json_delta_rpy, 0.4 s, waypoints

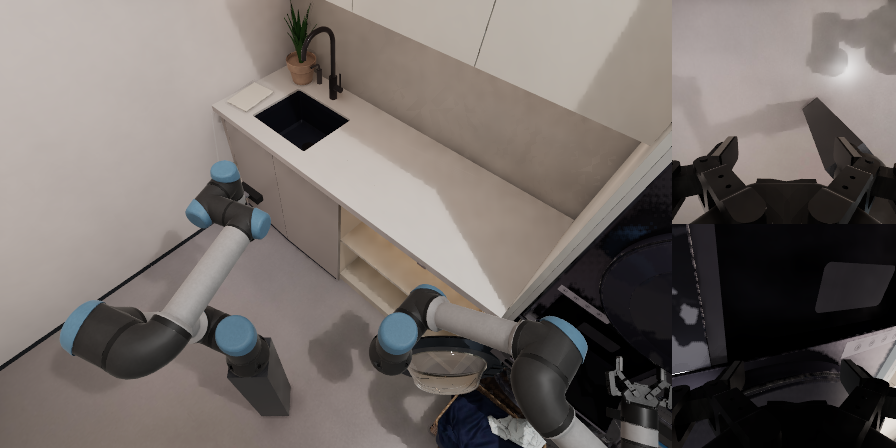R -130 -872 1081, 91 -24 33, 30 94 -15, 85. L 326 255 1067, -2 2 -100, -66 -75 0, 85. Camera -414 -53 2114, 59 -1 -81, -1 -100 0

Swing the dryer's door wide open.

{"right": {"position": {"x": -1.5, "y": 2.1, "z": 5.2}, "rotation": {"roll": -0.1, "pitch": 0.1, "yaw": -0.1}}, "left": {"position": {"x": 0.0, "y": 0.0, "z": -0.1}}}
